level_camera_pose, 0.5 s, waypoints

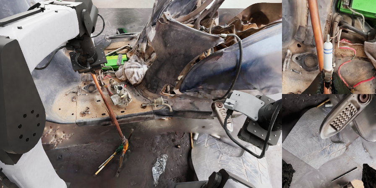R 319 427 158, 11 98 17, 55 -20 81, 79. L -143 465 366, -1 98 19, 94 -6 33, 11. Camera 556, 4 86 51, 100 -4 0
R580607289511598517555480581079 L464616342499598519594494533011

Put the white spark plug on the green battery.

L473619366505596527598501479004
